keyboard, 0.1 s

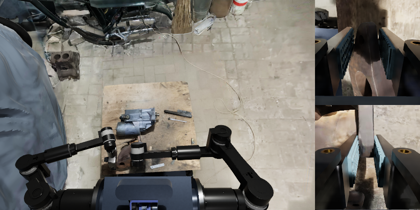R -131 1250 212, -7 92 38, 98 0 18, 15. L -299 1288 106, -14 97 -17, -5 17 98, 27. Camera 1346, -2 93 37, 100 2 0

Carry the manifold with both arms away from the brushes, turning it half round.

R> f1 x15 L> f1 x27
